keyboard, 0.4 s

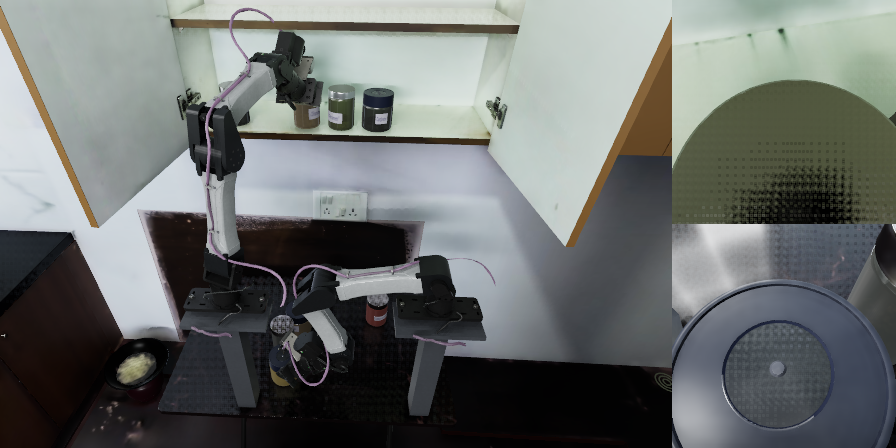R -150 1061 730, -69 62 38, 48 0 88, 89. L -87 353 1117, 23 55 80, 96 0 -28, 77. Camera 1141, 0 58 81, 100 0 0

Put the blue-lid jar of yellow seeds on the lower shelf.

R> d1 L> x41
